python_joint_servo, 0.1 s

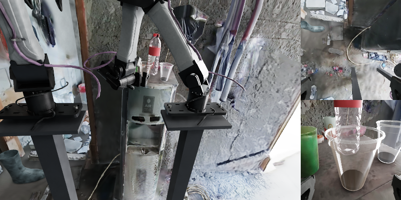R joints 52 130 50 17 87 64, 334 -75 43, 80 -60 -4, -60 -80 -1, 90. L joints 14 76 90 -79 6 10, 276 278 305, 45 0 -89, 3 -100 1, 90. Camera -415 -1 286, 88 -16 -46, -14 -99 7
right.servo_j([0.907, 2.271, 0.870, 0.292, 1.521, 1.113])
right.gripper.move(0.090)
left.servo_j([0.236, 1.318, 1.577, -1.380, 0.105, 0.179])
left.gripper.move(0.090)

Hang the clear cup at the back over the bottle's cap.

right.servo_j([0.845, 2.283, 0.916, 0.260, 1.522, 1.111])
